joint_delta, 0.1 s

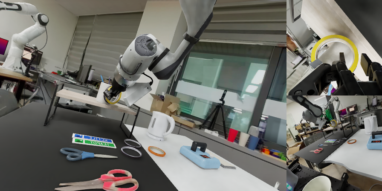R joints 49 33 -36 -107 -119 169 100, 710 206 216, 84 -10 -54, -32 70 -63, 34. Camera 50 397 264, 88 -47 0, -44 -84 30

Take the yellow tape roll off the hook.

R469545517554503531505499
